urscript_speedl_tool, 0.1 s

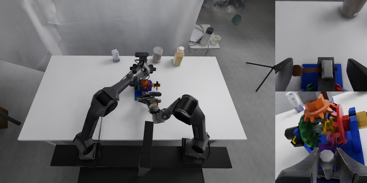R 70 857 513, -28 34 90, 92 36 15, 23. L 47 756 642, 3 76 65, 100 -1 -4, 72. Camera 927, 1 85 52, 100 -2 0

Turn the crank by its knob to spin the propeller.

speedl(in_tool([0.000, 0.000, 0.000, 0.00, 0.00, 0.00]), a=5) # right
rq_move(200) # right
speedl(in_tool([-0.001, 0.011, -0.001, 0.00, 0.00, 0.00]), a=5) # left
rq_move(79) # left
